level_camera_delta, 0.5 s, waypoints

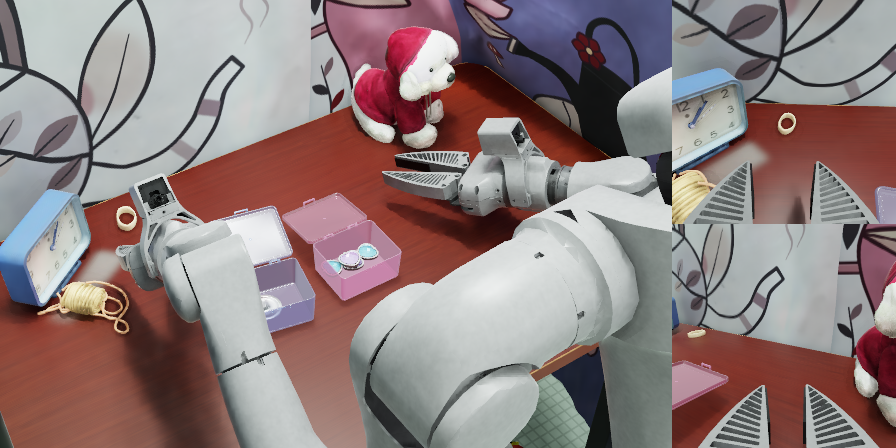R 92 953 1152, -85 26 45, 47 0 88, 34. L -250 935 977, -36 60 72, 87 -7 49, 58. Base. Camera 1004, 0 68 74, 100 0 0

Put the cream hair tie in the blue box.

R501498506500499501501 L480516553492506502501 B500500500
